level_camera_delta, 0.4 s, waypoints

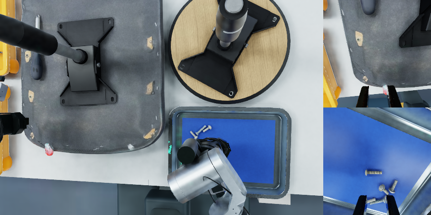R -18 808 -162, 2 100 0, -94 2 -35, 25. L -524 695 -80, 6 100 2, 100 -6 -5, 25. Camera 866, -18 98 -6, 98 18 0

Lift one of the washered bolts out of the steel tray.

R467507486501542502499 L500500500500500500499
